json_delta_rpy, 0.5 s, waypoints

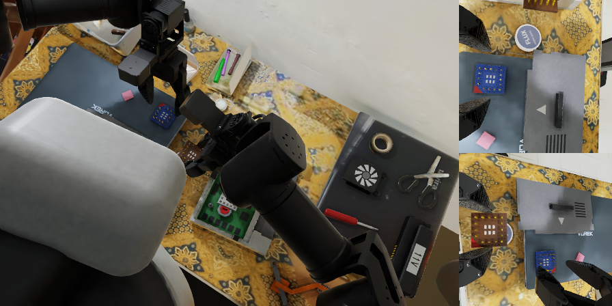R 295 82 105, -16 51 -85, 99 12 -12, 51. L 352 219 81, -36 -10 -93, -15 99 -4, 67. Camera 110 -155 977, 26 19 -95, 60 -80 0

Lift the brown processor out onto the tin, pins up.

{"right": {"position": {"x": -10.7, "y": 30.8, "z": -84.7}, "rotation": {"roll": -11.5, "pitch": -7.9, "yaw": 9.8}, "grip": 0.42}, "left": {"position": {"x": 0.9, "y": 4.8, "z": -15.5}, "rotation": {"roll": 2.8, "pitch": -1.3, "yaw": -3.3}, "grip": 0.74}}
